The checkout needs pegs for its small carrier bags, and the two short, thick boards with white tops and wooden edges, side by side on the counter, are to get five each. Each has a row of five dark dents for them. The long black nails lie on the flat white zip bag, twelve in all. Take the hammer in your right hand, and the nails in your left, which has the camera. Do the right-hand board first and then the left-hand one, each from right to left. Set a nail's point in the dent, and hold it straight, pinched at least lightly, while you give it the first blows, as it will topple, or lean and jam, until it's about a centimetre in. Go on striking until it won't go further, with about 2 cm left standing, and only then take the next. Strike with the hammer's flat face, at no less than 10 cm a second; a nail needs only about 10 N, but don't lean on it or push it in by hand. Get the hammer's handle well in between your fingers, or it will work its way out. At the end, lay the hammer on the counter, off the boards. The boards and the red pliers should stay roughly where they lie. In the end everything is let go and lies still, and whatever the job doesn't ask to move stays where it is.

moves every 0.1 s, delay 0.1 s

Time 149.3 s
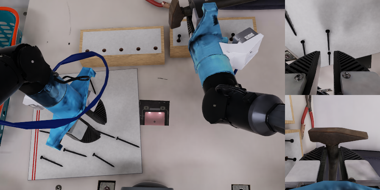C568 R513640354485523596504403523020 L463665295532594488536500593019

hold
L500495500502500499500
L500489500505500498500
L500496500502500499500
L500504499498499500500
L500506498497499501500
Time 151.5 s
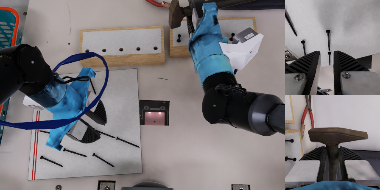C568 R513640354485523596504403523020 L463665295533594488536499593019

L500504500498500500500
L500505499
L500503499
hold
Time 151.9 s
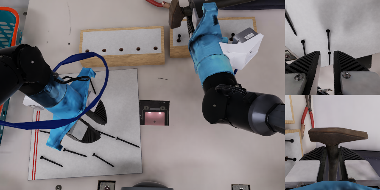C568 R513640354485523596504403523020 L463666295533594487536500593019

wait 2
L501494501503500499500
L500489501506500499500
L500495500502500499500
L500504499498500501500
L500506499497500501500
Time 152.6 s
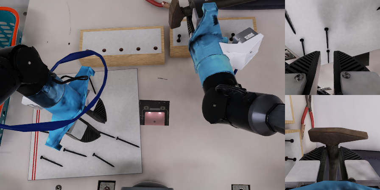C568 R513640354485523596504403523020 L464664295533594490536498593019

L500504499
hold
hold
hold
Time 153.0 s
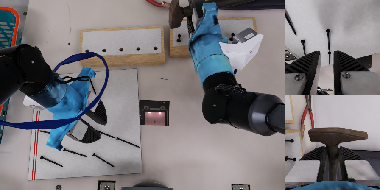C568 R513640354485523596504403523020 L463665295533594487536500593019

L500495501503500499500
L500490501506500499500
L500496500502500499500
L500504499498500501500
L499506499497500501500
L500504499
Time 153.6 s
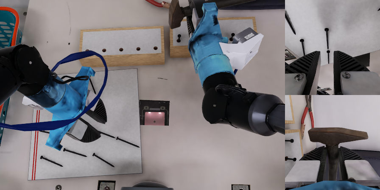C568 R513640354485523596504403523020 L464665295533594489536499593019

hold
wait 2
L500495500503500499500
L500489501506500499500
L500496500502500499500
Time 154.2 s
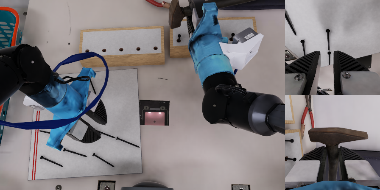C568 R513640354485523596504403523020 L464665295533594488536499593019

L500505499498500501500
L499507498497500501500
L500504499
hold
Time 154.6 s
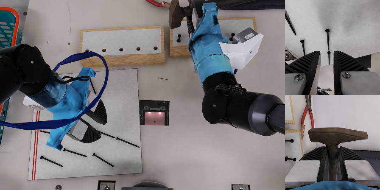C568 R513640354485523596504403523020 L464665295533594488536500593019

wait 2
L500495500503500499500
L500490501506500499500
L500496500502500499500
L499505499498500501500
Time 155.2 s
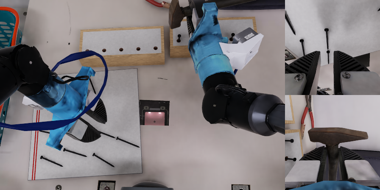C568 R513640354485523596504403523020 L464664296533594490536497593019

L499506498497500501500
L500504498
hold
hold
